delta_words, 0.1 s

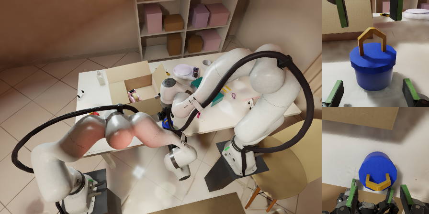R 44 972 610, 1 100 1, 88 -1 47, 63. L 53 1059 567, -23 18 96, 97 1 23, 86. Camera 1084, 0 81 59, 100 0 0

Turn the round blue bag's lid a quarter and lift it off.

R down 7 tipaway 0 open 1 L left 1 up 1 tipaway 0 open 1
